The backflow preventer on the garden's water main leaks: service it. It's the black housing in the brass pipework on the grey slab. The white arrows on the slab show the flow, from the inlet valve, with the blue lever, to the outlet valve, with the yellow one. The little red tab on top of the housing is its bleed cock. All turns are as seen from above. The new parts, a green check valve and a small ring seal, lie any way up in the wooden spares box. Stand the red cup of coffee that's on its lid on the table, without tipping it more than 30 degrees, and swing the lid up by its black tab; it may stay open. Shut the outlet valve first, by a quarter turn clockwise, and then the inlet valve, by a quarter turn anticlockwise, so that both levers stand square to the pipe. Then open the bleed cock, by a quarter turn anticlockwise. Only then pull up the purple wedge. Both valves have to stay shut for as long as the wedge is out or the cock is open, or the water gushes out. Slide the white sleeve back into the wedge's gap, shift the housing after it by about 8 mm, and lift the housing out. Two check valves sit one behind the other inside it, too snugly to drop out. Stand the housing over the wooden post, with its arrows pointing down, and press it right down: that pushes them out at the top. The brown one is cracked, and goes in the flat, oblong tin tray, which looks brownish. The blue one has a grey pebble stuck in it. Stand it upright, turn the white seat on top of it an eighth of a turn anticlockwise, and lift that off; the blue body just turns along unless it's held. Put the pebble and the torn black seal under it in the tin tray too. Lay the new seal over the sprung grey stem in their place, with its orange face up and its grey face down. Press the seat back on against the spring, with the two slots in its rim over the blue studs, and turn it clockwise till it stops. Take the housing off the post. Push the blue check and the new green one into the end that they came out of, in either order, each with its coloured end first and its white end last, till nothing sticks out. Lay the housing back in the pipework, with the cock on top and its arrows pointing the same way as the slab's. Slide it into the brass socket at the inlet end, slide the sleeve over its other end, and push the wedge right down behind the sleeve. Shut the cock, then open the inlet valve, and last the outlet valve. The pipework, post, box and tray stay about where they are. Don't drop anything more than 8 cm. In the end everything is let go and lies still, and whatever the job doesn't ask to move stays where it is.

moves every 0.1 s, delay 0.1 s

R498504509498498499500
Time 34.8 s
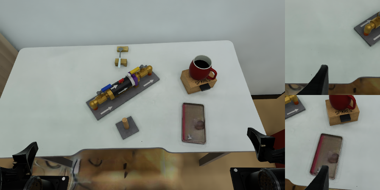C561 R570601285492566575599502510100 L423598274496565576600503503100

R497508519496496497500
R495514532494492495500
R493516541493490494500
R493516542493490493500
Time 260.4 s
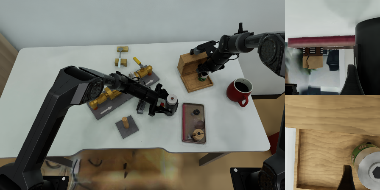C561 R565670373492598521592499540058 L525670331585547476527499596050

R498501503
R498500502
R498500502
R498500502
R498500502
R498500502
R498500502
hold
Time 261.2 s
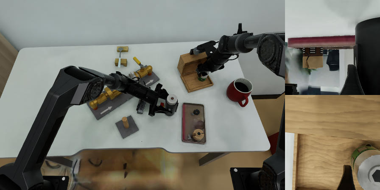C561 R565670373492597521592499540058 L525670331585547476527499596050

hold
hold
hold
R499500499500500500460
R499500499500500500460
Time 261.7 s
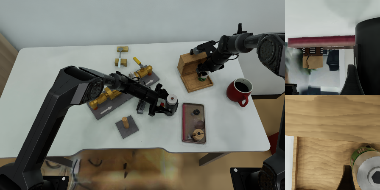C561 R565670373492597521592499540051 L525670331585547476527499596050

R500500499500500500460
R500500499500500500462
R500498499500500500462
R500495499500500500462
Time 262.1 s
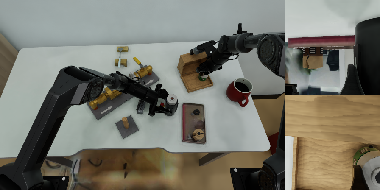C561 R565670373492597522592499540039 L525670331585547476527499596050

R501484497
R501473496
R497461489500498500490
R493456483499497500490
R479456469498493500490
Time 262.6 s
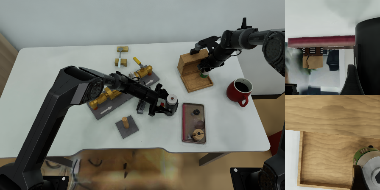C561 R565662373492597523591498540039 L525670331585547476527499596050

R466458459498489499490
R454461451498486499490
R449464448498484499490
R449467446498484499490
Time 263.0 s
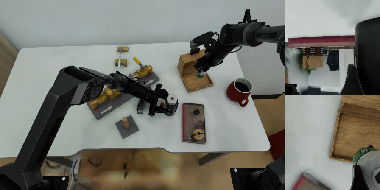C561 R554648362489597522586499551039 L525670331585547476527499596050

R450470445498484499490
R449474443499485499490
R449478443499485499490
R454487447499486499490
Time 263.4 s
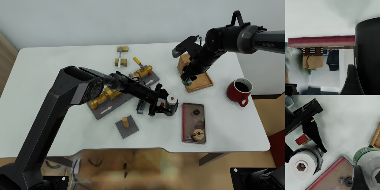C561 R536638345485597519575499566039 L525670331585547476527499596050

R459494452498487499490
R475503468498492498490
R488507481499496498490
R499506491
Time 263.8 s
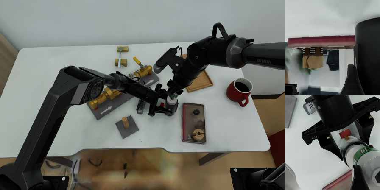C561 R522636331482597516565499576039 L525670331585547476527499596050

R503504496
R503502498
R503501498
R503501498
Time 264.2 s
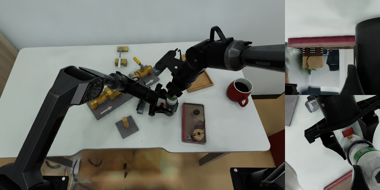C561 R522637331483597516565499576039 L525670331585547476527499596050

R503502498
R503502498
R503501498
R503501498
R503501498
R503501498
R503502498
R502501498
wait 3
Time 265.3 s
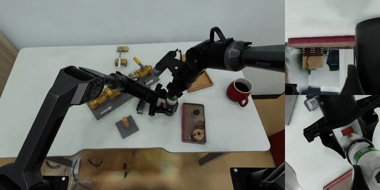C561 R523637330484597516565499576039 L525670331585547476527499596050

R500503499
R500506499
R500508500
R500510500
R500511500
R500511500
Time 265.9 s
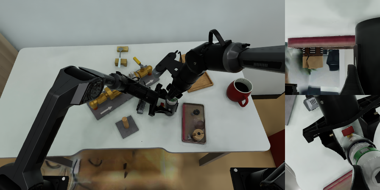C561 R523639330484597516565498576039 L525670331585547476527499596050

R500510500
R500510500
R500510500
R500511500
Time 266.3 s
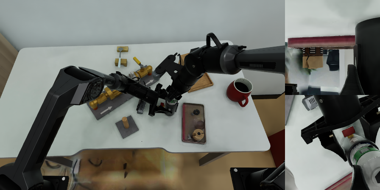C561 R523642330484597516565498576039 L525670331585547476527499596050

R500511500
R500511499
R501511499
R501512499
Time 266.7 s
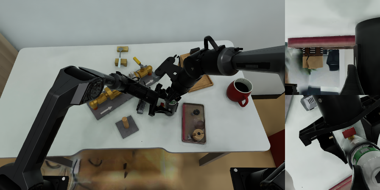C561 R523644330483597516565498576039 L525670331585547476527499596050

R501512499
R501510499
R501510499
R501511499
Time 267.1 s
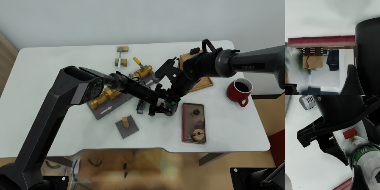C561 R523647330483597517565498576039 L525670331585547476527499596050

R501513499
R501515499
R501512499
R501511499
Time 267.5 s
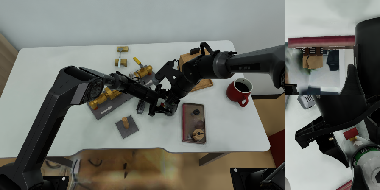C561 R523649330484597516565498576039 L525670331585547476527499596050

R501511500
R501512499
R501513499
R501510499
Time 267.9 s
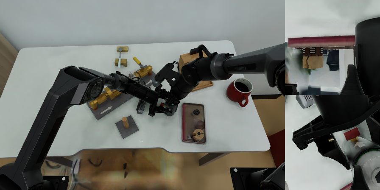C561 R523652330484597516565498576039 L525670331585547476528499596050

R501508499
R501506499
R501505499
R501504499
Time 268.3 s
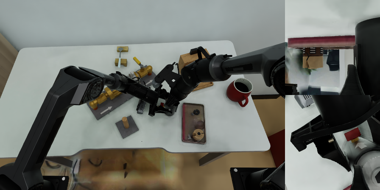C561 R523653330484597517565498576039 L525670331585547476528499596050

R501504499
R501503499
R501503499
R501503499
R501502499
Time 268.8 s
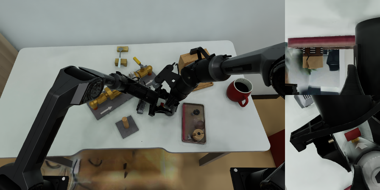C561 R523654330484597516565498576039 L525670331585547476528499596050

hold
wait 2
R501501499499500500514
R501500499499500500512
R501494499498500498510
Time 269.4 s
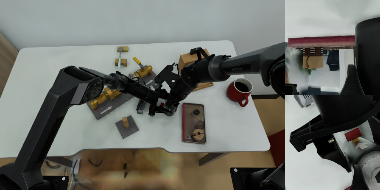C561 R523654330484597516565498576045 L525670331585547476528499596050

R501486499496500496500
R501482499493500492500
R501480501492500490500
R500484501494500493500
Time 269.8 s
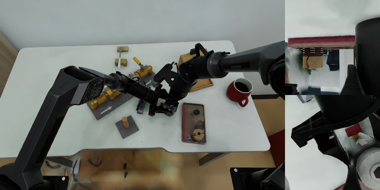C561 R523652330488599511564499576050 L525670331585547476528499596050

R501491501497500496500
R501496500
R500497501
R500497502
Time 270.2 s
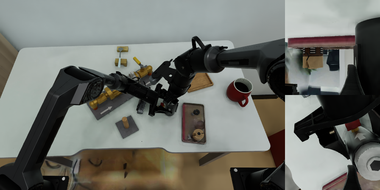C561 R523650329493599507564499577050 L525670331585547476528499596050

R500497501
R500497502
R500497502
R500496501
R500496501
R500496502
R500496502
R500496502
R499496502
R500496502
R499496502
R499496502
R499496502
R499496502
R499496502
R500497502
R500498501
hold
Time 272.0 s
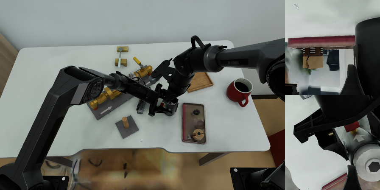C561 R523649330493599507564499577050 L525670331585547476528499596050

hold
R500499500500500500462
R500499500500500500462
R500499500500500500475
